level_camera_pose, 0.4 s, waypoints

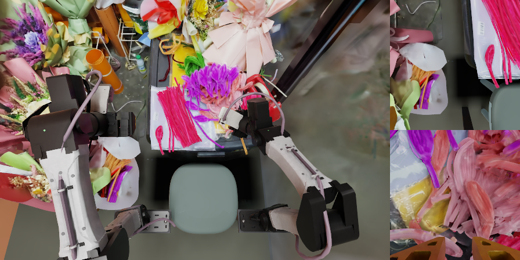R 155 755 324, -32 77 55, 35 -44 83, 18. L -235 557 231, 0 90 43, 100 0 0, 94. Camera 869, 1 94 35, 100 -1 0
R539689331468577555535456583018 L441639308500590543600500500094

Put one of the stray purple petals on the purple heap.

R530701334460578548505450586018
